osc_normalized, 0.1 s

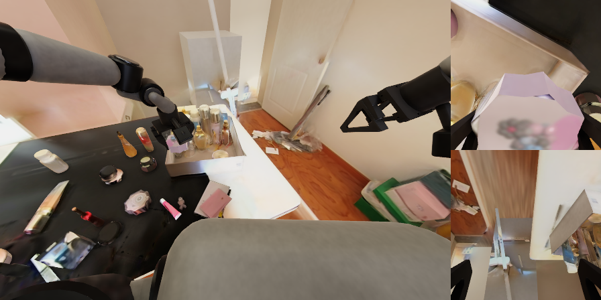R 350 -250 313, 42 19 -89, -41 91 0, 89. L 440 235 159, 0 -1 -100, -62 79 0, 75. Base. Camera 62 60 508, 70 1 -71, 2 -100 1

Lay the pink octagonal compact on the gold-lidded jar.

[0.000, 0.000, 0.000, 0.000, 0.000, 0.000, -0.98, 0.021, -0.070, -0.007, -0.003, 0.003, -0.018, -0.55, 0.000, 0.000, 0.000]
